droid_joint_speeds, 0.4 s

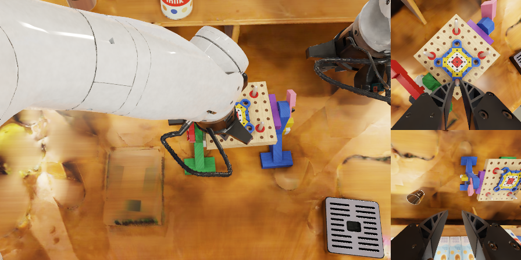R joints 63 -65 -77 -107 -12 -36 20, 464 -220 248, 29 3 -96, -5 100 2, 30. L joints -46 -86 52 -107 -158 30 13, 382 -18 158, 16 -16 -97, -67 -74 1, 19. Camera 94 39 784, 42 -1 -91, -4 -100 0

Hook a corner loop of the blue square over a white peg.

[0.00, 0.00, 0.00, 0.00, 0.00, 0.00, 0.00, 0.65, -0.01, -0.01, 0.00, -0.01, 0.00, -0.01, 0.02, 0.65]
